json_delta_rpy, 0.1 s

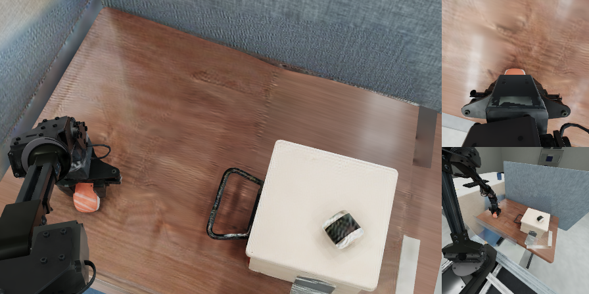R 280 190 24, 1 0 -100, 38 -93 0, 30. Camera 91 -93 767, 39 17 -91, 40 -91 0

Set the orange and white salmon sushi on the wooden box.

{"arm": {"position": {"x": 0.0, "y": -1.0, "z": 10.5}, "rotation": {"roll": -0.2, "pitch": 0.3, "yaw": 0.0}, "grip": 0.31}}
